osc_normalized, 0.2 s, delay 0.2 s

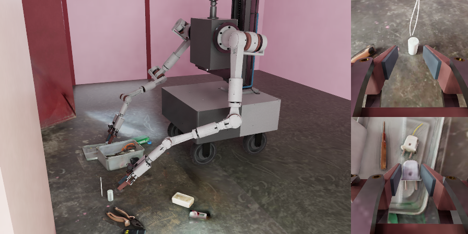R 660 -312 49, 50 7 -86, 13 -99 0, 34. L 730 331 90, 71 -21 -67, -28 -96 0, 43. Base. Camera 1011 1710 955, -36 -87 -34, -92 39 0

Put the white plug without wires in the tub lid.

[-0.005, 0.004, -0.040, 0.000, 0.003, 0.000, 1.00, 0.000, 0.000, 0.000, 0.000, 0.000, 0.000, -0.14, 0.000, 0.000, 0.000]
